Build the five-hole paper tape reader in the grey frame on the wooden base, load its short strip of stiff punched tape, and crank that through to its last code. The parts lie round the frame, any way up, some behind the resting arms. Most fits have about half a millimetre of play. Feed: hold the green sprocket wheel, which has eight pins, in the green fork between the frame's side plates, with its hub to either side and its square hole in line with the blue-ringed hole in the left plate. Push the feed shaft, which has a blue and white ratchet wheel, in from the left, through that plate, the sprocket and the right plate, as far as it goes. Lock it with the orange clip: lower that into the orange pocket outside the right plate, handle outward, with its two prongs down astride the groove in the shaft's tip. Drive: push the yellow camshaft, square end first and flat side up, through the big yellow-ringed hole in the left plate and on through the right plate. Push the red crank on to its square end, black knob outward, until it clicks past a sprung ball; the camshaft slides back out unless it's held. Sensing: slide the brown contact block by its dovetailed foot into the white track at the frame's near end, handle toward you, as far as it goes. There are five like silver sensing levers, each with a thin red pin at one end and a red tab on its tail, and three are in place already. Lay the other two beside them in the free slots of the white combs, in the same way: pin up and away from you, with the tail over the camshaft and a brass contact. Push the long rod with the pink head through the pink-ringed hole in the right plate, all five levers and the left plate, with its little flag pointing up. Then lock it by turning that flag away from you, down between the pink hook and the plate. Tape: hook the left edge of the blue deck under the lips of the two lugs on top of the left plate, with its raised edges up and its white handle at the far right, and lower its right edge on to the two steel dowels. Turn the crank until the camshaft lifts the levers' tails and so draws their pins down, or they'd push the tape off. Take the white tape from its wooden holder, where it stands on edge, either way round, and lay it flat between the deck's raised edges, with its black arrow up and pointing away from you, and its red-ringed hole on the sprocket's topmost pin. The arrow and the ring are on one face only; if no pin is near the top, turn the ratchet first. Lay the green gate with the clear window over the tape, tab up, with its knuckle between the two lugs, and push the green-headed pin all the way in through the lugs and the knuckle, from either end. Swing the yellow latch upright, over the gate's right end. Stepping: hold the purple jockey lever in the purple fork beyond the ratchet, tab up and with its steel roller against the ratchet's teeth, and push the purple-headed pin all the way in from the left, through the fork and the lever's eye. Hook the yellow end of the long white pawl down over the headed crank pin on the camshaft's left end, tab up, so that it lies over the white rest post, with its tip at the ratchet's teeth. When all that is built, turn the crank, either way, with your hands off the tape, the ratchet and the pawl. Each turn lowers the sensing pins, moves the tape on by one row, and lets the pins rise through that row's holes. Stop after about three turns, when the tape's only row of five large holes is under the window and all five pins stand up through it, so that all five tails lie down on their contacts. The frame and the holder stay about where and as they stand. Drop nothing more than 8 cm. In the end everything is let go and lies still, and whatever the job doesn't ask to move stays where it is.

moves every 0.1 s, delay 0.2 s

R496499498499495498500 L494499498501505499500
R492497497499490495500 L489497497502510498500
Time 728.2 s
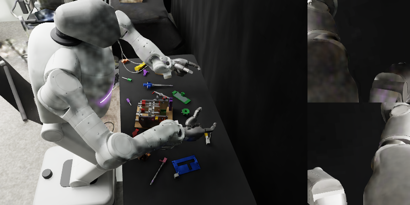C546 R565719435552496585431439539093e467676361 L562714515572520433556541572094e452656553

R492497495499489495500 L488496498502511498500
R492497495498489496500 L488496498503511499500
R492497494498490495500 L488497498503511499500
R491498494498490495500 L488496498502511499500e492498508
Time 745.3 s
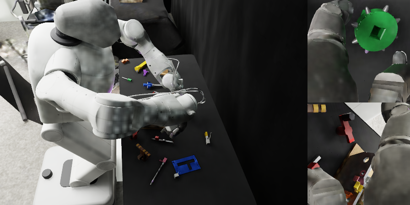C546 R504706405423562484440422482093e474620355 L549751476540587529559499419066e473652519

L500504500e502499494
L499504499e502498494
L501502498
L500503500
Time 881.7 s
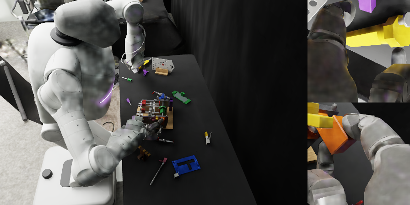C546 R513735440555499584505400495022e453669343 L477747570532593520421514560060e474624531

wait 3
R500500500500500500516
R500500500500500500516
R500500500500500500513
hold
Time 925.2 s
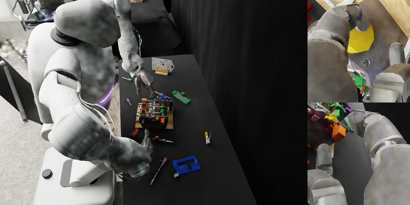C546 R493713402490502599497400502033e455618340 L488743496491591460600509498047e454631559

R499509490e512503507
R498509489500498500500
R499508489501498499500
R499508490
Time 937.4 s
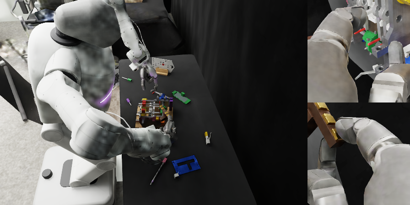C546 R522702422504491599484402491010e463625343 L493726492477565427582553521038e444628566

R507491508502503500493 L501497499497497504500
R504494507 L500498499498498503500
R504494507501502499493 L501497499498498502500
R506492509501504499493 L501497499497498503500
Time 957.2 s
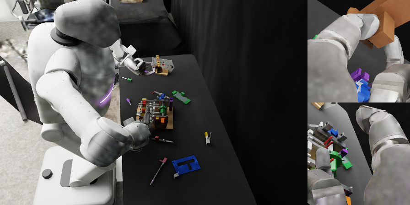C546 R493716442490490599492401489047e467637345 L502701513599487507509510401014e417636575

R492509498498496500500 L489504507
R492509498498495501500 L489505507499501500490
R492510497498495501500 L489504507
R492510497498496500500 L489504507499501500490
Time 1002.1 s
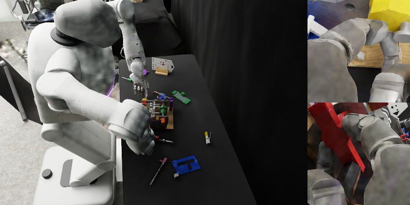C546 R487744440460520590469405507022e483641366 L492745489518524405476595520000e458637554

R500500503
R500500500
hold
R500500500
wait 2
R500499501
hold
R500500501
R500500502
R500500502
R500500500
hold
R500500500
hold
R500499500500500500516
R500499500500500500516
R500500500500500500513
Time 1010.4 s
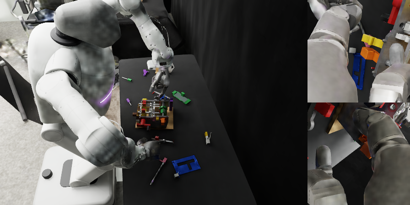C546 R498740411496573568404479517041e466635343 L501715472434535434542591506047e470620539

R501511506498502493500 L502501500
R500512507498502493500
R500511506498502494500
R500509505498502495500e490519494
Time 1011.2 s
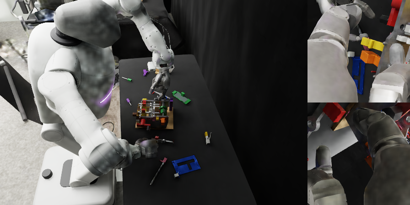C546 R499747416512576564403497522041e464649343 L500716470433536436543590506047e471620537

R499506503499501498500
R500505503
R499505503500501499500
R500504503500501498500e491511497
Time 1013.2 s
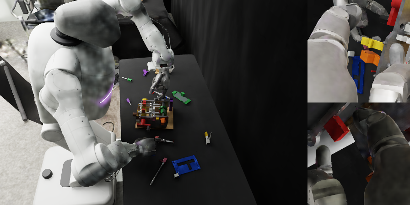C546 R500753421522576562404507525041e455665342 L501716471433537436543590506047e471620537

R503499502503499498500
R506499505507498497500
R506499506508498498500
R505498506507498498500e489511499
R504500505505499498500e488513499
R502503503503500499500
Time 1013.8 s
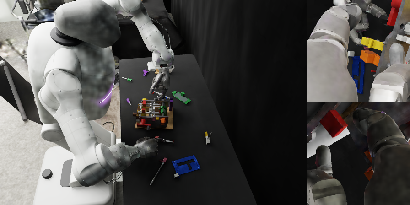C546 R503752424523567570403509523041e454668343 L501716471433537436543590506048e471620537

R503501505503500499500
R503501505503500499500
R503501504503500499500e491510501
R502501503e489510500
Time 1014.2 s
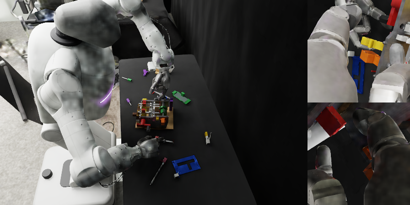C546 R504753425524564573403509524041e451671343 L501716471433537436543590506048e471620537

R500503502502500500500
R502501502
R501501503
R500502503e492508501
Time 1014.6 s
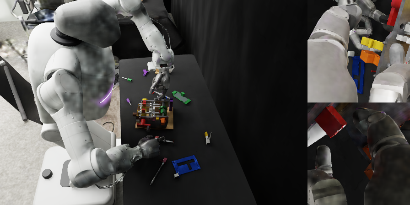C546 R505754426525561575403509524041e449675344 L501716471433537436543590506048e471620537

R500503502e490509501
R499504501
R501503503
R501503503501501499500
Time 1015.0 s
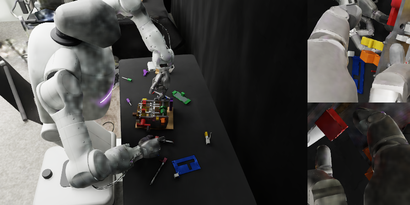C546 R505755427525561575403509524041e447677344 L501716471433537436543590506048e471620537

R501502502e492508502
R500502503e491507501
R499504502
hold
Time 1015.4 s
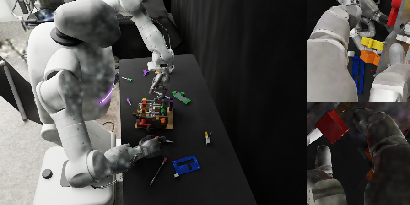C546 R506756428526560575404510525041e446679345 L501716471433537436543590506048e471620537

hold
hold
hold
R500500500500500500484
R500500500500500500484
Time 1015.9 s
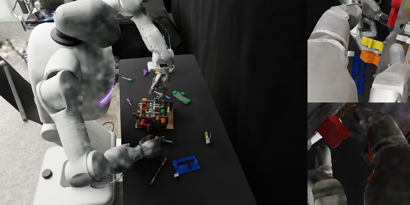C546 R506756429526560575404510525041e445680345 L501716471433537436543590506048e471620537

R500500500500500500495
hold
hold
hold
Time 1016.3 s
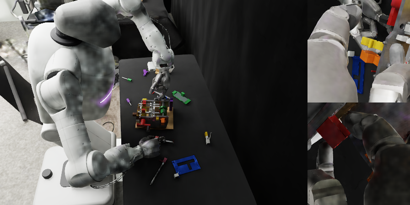C546 R506756429526560575404510525027e445680345 L501716471433536436543590506048e471620537

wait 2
R499501500
R499501500500499501500
hold
R501500500e491505500
R500501500e489506500
R498502500
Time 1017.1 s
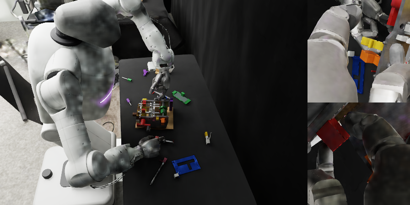C546 R506756429525560576403510524027e445680345 L501716471433537436543590506048e471620537

hold
hold
hold
R500500500500500500473
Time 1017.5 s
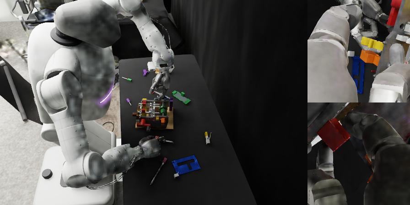C546 R505757429525561576403509524027e442681345 L501716471433537436543590506048e471620537

R500500500500500500473
R500500500500500500486
R500500500500500500486
R500500500500500500486
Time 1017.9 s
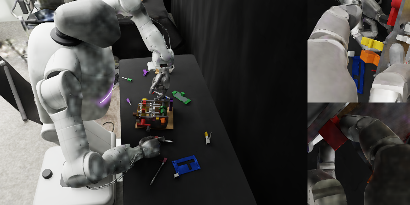C546 R505757429525561576403509524017e442680344 L501716471433537436543590506048e471620537

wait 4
R501483493
R502467485501500501490
R502462480500499501490
R499462481500498501490
R497462483500498501490
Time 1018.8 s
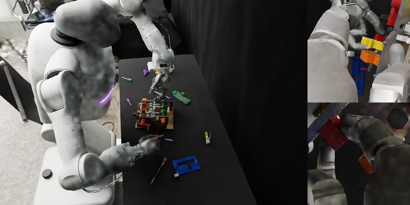C546 R505745424523560577403508523017e440672339 L501716471433536436543590506048e471620537

R495461486500497501490
R493461491500496502490
R491460497500496502490
R488466510500495502490
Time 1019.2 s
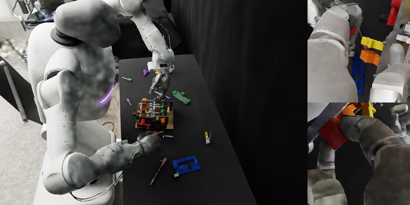C546 R503728419517560578402505518017e436659332 L501716471433536436543590506048e471620537

R484473521500494502490
R488486519500496501490
R494497513
R495500512500499501490
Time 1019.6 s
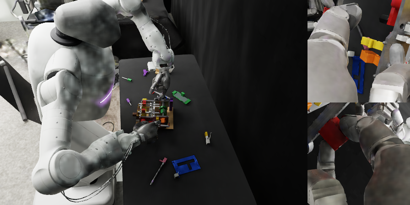C546 R497717425510561579401502511017e434652329 L501716471433537436543590506048e471620537

R495500512500498501490
R495500513
R495500513499499500490
R497500508
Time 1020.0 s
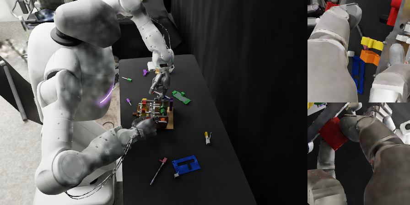C546 R495717431508561579400501509017e435655330 L501716471433536436543590506048e471620537

R497502508
R496504511500499500490
R496504513
R497504513
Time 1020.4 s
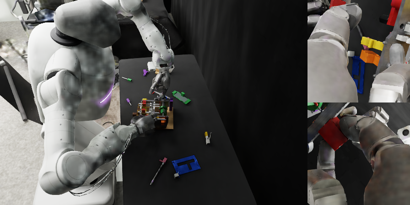C546 R494717435507562578400502508017e437658331 L501716471433536436543590506048e471620537

R496504512500499500490
R496504512
R498502508
R498503508500499500490
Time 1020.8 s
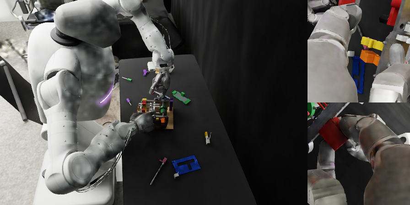C546 R492719441506562578400502507017e439662333 L501716471433536436543590506048e471620537

R497506510
R496506512
R496506512500499500490
R497506510
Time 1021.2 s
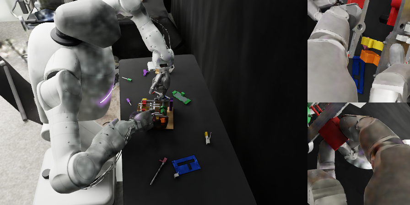C546 R491721445506562578400502506017e440666335 L501716471433536436543590506048e471620537

R497505509
R497504509
R498505507500499500490
R499506505
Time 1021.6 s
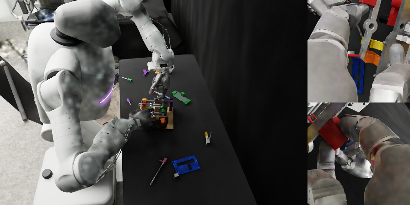C546 R490723449505562578400502505017e442669338 L501716471433536436543590506048e471620537

R498505505
R498504505
R499504504
R499504503
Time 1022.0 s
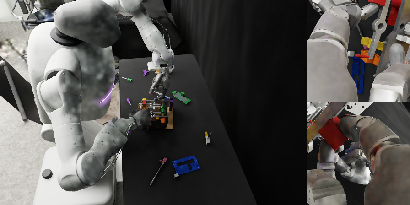C546 R489726451504562578400502504017e443672339 L501716471433536436543590506048e471620537

R499504503
R499503503
R499502503
R500503502
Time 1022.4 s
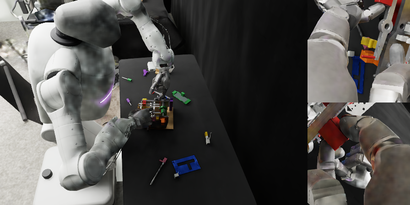C546 R489727452504562578400502504017e443673340 L501716471433536436543590506048e471620537

R500503502
R499502503
R499502503
R499503502
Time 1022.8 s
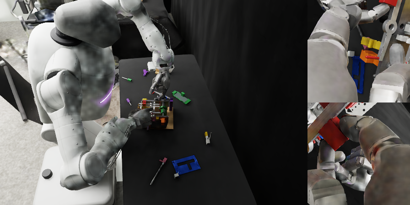C546 R488728453504562578400502504017e443675341 L501716471433536436543590506048e471620537

R499503502499499500490
R499502502
R500502502e496505502
R500503502e496506502
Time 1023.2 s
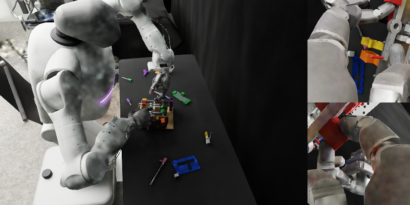C546 R488729454504563578400502503017e444676342 L501716471433536436543590506048e471620537

R498502502
hold
hold
hold
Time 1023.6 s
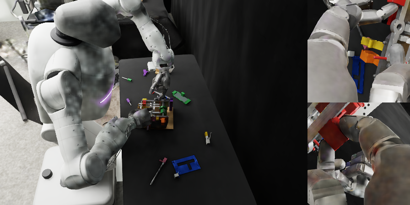C546 R488730455504563578400502503017e443677343 L501716471433536436543590506048e471620537

hold
R500501501501501499490
R500502502502503499490
R499503503502503499490
R499503503502503499490
R499502501
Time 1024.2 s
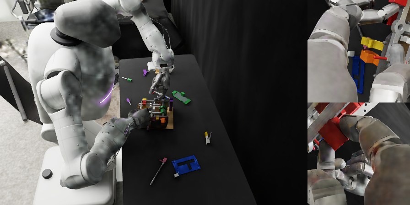C546 R488731456507561579400503506017e442678343 L501716471433536436543590506048e471620537

hold
hold
hold
hold
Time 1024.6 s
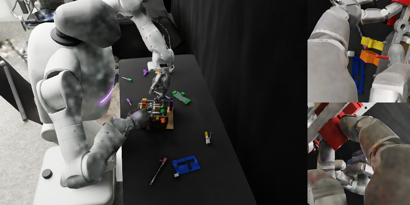C546 R487731456508560579400503508017e442679344 L501716471433536436543590506048e471620537

R500501500
R500502500
R500502500
R500502501
R500502501
R500502500
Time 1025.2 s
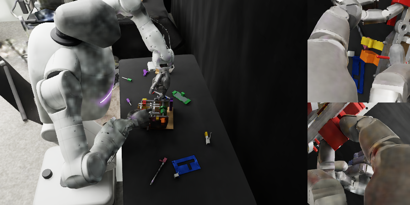C546 R488732456509560579400503508017e442680344 L501716471433536436543590506048e471620537

R500502500
R500502501
R500502501e494504501
R500502500e494504501
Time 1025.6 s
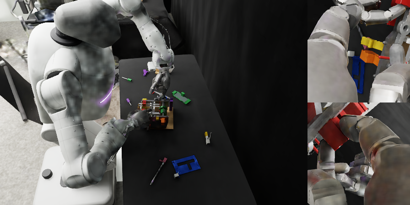C546 R488733456509560579400504508017e442680345 L501716471433537436543590506048e471620537

R499503500
R499503500
R499503500
R500503500
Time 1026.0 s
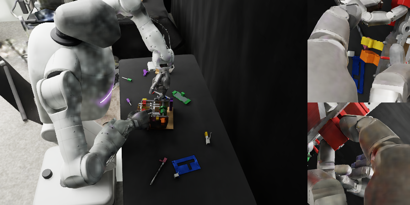C546 R488734456509560579400504508017e441681345 L501716471433536436543590506048e471620537

R500503500501499500490
R500503500500498500490
R500502500
R500502501
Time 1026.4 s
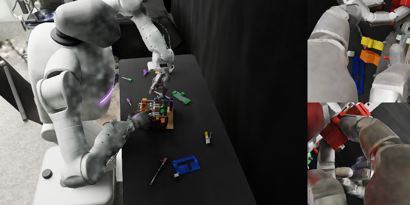C546 R488736456508560580400504507017e441682345 L501716471433536436543590506048e471620537

R500503501
R500500500
R500500500
hold
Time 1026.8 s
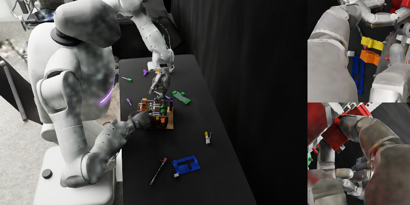C546 R488736456508560580400504506017e441682345 L501716471433536436543590506048e471620537

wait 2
R500500500500500500517
R500500500500500500517
R500500500500500500512
hold
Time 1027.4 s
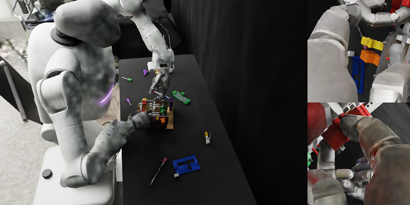C546 R488736456507560580400504506027e441682345 L501716471433537436543590506048e471620537

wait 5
R500498499
R500496498
R500491496
R500487494
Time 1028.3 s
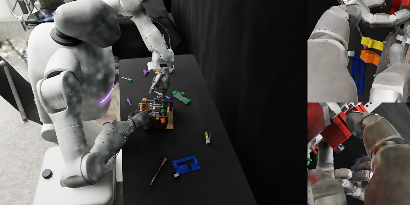C546 R488735456507560580400504506028e441681344 L501716471433536436543590506048e471620537

R499484492
R499480491
R500488494
R501498498
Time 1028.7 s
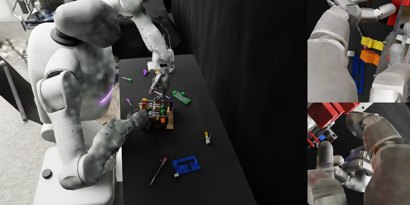C546 R487728453507560580400504506028e440677342 L501716471433536436543590506048e471620537

hold
hold
L499500506499499498500
L499499512498499496500
L500499515499499495500
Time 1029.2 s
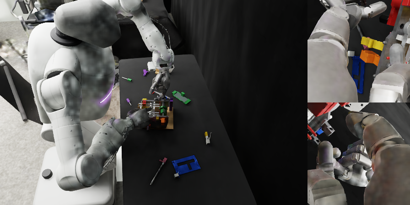C546 R487727453507560580400504506028e440676340 L500716471433537435544590506048e470620537

L500500514499498495500
L500500514499498496500
L500499514499499496500
L500499513498499496500
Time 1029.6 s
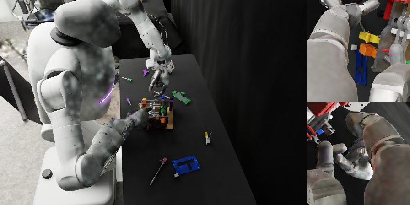C546 R487727453507560580400504506028e440676340 L500716478438540432550587505048e467619543

L499502513499497495483
L499505513500496494483
L500505513500496495494
L500505513500496495500
